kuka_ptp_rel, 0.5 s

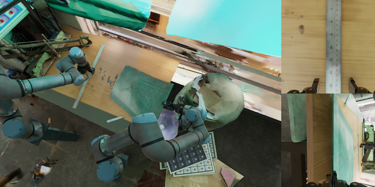R joints 42 -46 82 -73 -50 -63, 568 -506 53, 8 88 -47, 4 47 88, 4. L joints 62 -61 102 -130 -90 -31, 595 166 25, 0 0 -100, -7 100 0, 54. Camera 212 -455 1273, 28 11 -95, 38 -93 0

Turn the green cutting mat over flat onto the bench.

R: PTP_REL {A1 2.46, A2 -7.24, A3 4.12, A4 -8.59, A5 -4.23, A6 8.61}
R: GRIP(0.5)
L: GRIP(54.1)
